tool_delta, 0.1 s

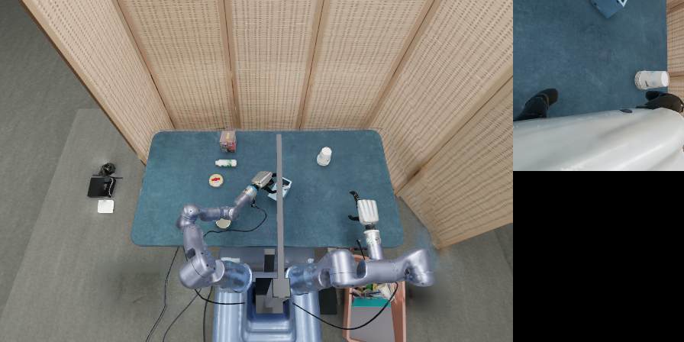R 415 1188 438, -40 75 52, 0 -57 82, 98, tips -2 76 138, -9 158 140, -21 78 98, -34 85 78, -49 82 69. L 93 1290 581, 75 65 -12, 30 -18 94, 41, tips -12 88 125, 1 126 142, 12 80 93, 28 85 80, 45 83 72. Camera 1411, -1 89 46, 100 1 0

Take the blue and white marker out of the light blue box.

R500500500500500500499 L495506509501499501496t500500500i500500500
